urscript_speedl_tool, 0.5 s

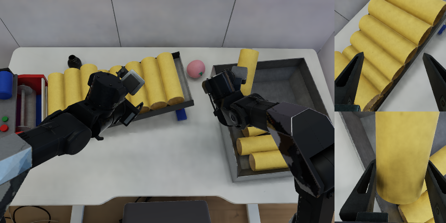R 226 722 424, 37 69 63, 93 -25 -28, 54. L -92 629 380, 30 61 74, 74 34 -58, 77. Camera 863, 1 88 47, 100 -1 0

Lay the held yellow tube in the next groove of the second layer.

speedl(in_tool([0.013, -0.008, -0.050, 0.16, 0.31, -0.60]), a=5) # right
rq_move(146) # right
speedl(in_tool([0.052, 0.036, -0.012, -0.24, 0.12, 0.31]), a=5) # left
rq_move(49) # left
